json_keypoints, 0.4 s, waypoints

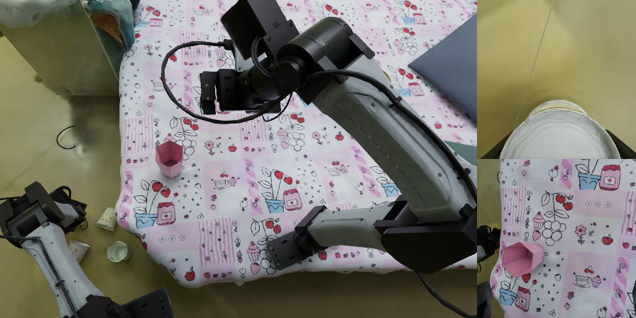R 286 -119 733, 46 20 -86, -12 -95 -29, 98. L 432 435 94, 38 40 -84, 78 -63 5, 58. Camera 5 19 1161, 35 -23 -91, -39 -92 8
{"right": {"points": [230.7, -143.3, 836.7, 293.4, -62.8, 750.2, 279.2, -175.1, 716.1]}, "left": {"points": [386.7, 387.0, 194.6, 462.1, 410.1, 96.2, 402.0, 458.9, 92.2]}}

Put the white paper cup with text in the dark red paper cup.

{"right": {"points": [235.3, -84.0, 814.6, 306.1, -2.0, 736.2, 276.4, -106.3, 689.3]}, "left": {"points": [395.8, 400.4, 270.9, 472.3, 407.3, 171.1, 410.2, 448.9, 155.6]}}
